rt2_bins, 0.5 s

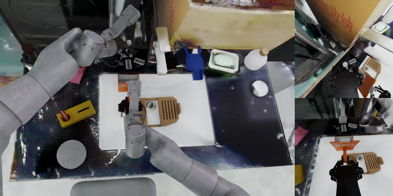R 472 -68 136, 75 0 -66, 0 -100 0, 14. L 648 -65 246, 51 -49 -71, -70 -71 -1, 17. Camera 161 -5 1012, 34 -14 -93, -7 -99 13

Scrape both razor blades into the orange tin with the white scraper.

0 128 128 128 128 128 128 255 107 127 128 128 128 128 255
